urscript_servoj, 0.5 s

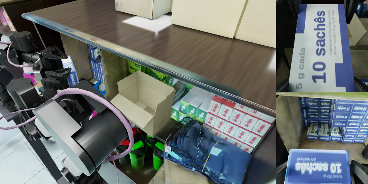R joints 92 60 16 42 71 91, 150 -70 246, 93 36 -1, 0 -2 -100, 69. L joints -45 62 19 41 24 90, 192 19 249, 35 -93 -3, -2 2 -100, 62. Camera -81 -580 611, 58 50 -65, 64 -77 -1
servoj([1.6098, 1.0482, 0.2807, 0.7287, 1.2390, 1.5871]) # right
rq_move(59) # right
servoj([-0.7904, 1.0797, 0.3247, 0.7183, 0.4130, 1.5762]) # left
rq_move(78) # left

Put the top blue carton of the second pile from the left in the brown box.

servoj([1.6097, 1.0462, 0.2871, 0.7240, 1.2389, 1.5871]) # right
rq_move(94) # right
servoj([-0.7903, 1.0797, 0.3247, 0.7168, 0.4132, 1.5767]) # left
rq_move(87) # left
